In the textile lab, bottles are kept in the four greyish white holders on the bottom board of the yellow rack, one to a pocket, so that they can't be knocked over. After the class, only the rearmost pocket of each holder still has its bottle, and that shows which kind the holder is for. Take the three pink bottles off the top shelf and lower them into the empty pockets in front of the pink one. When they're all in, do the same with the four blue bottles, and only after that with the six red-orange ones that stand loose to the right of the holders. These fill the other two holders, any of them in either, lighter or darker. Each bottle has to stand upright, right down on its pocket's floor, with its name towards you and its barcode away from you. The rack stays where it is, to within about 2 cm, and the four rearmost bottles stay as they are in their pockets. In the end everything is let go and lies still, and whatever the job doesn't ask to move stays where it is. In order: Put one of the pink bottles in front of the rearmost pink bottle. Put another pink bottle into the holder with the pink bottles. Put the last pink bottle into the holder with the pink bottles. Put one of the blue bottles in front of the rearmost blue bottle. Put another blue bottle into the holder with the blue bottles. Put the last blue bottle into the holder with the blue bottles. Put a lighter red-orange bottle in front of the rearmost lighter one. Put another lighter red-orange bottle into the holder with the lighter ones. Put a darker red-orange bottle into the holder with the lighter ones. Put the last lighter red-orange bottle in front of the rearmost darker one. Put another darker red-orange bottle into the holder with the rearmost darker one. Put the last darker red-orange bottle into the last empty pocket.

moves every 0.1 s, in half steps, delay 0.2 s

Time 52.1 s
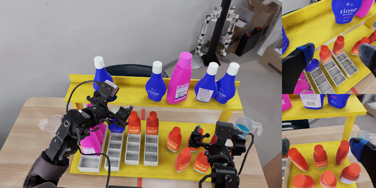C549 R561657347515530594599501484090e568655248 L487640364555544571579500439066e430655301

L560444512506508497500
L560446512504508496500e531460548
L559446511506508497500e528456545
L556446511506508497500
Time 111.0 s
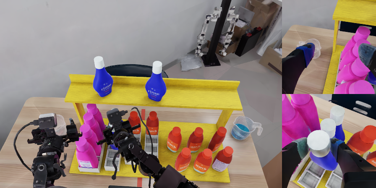C549 R471680364462552576589500545031e533665294 L429656355485531594599500515066e433666259

R493486504e504494510
R496486504e505494512
R498484507
R498484507
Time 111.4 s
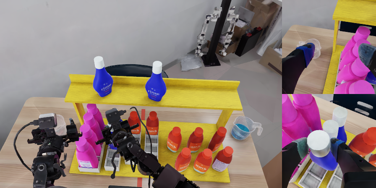C549 R470681365461552576589501546031e532665294 L429656355485531594599500515066e433666259

R497488506
R497492503
R499496501
hold
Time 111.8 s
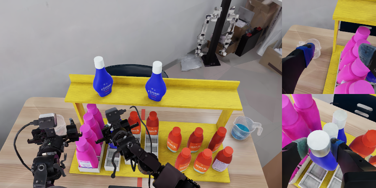C549 R470679366460551576589501546031e533664295 L429656355485531594599500515066e433666259

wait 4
R496502498
R492504497503498503490
R493512498
R497524497
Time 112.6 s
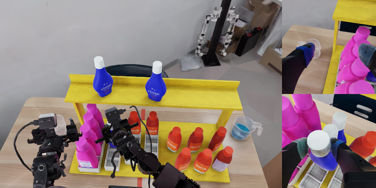C549 R469679366460549577589500546031e533664295 L429656355485531594599500515066e433666259

R500536494
R499536493
R499530493e506500503
R500532492493500498490e507498505
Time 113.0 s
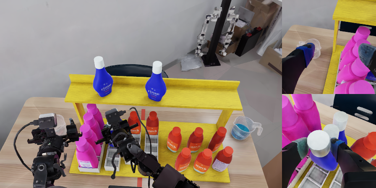C549 R469681367459547578589500546031e533665294 L429656355485531594599500515066e433666259

R500536492492498497490
R503542492492500497490
R505546490490500495490
R507548490487500495490
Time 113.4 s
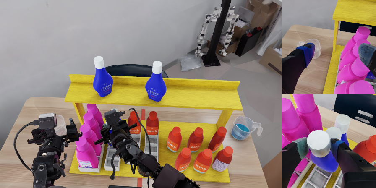C549 R468680367458543580588500547031e533664295 L429656355485531594599500515066e433666259

R508548488486500494490
R509548486485500495490
R511548485483500494490
R511548485483500494490
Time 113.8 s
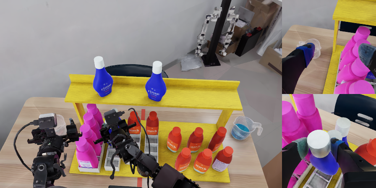C549 R467680368457541581588500547031e532664295 L429656355485531594599500515066e433666259

R512548483483500494490
R512548483483500494490
R511546485483502494490
R511546485483502494490
R511546485483502494490
R512546483483500494490
R512546483485500495490
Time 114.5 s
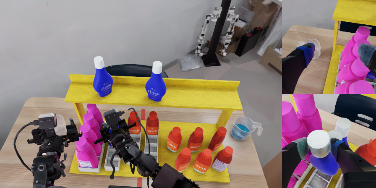C549 R467680368457540581588500547031e532664295 L429656355485531594599500515066e433666259

R512546483483500494490
R512546483483500494490
R512546483483502494490
R500500500500500500490
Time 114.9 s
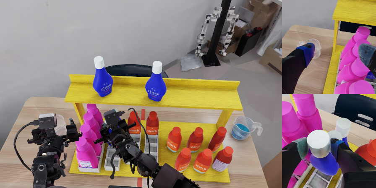C549 R467680368457540581588500547031e532664295 L429656355485531594599500515066e433666259

hold
R501504499
R501506499
R500496494
R500484489
R505486485499500501490
R508486488503502506490
R509484492505502506490
R507486490505502506490
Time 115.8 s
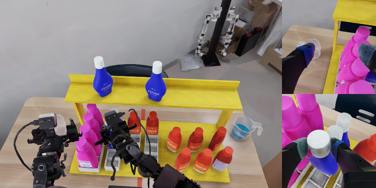C549 R468681366457544579588501547031e533665295 L429656355485531594599500515066e433666259

R506486492504502504490
R501492499
R500496506
R500496506
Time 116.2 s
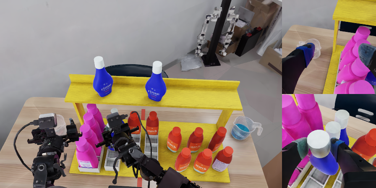C549 R470680364457543580589503546031e535666293 L429656355485531594599500515066e433666259

R500494503
R499494501
R499494501
R500494503
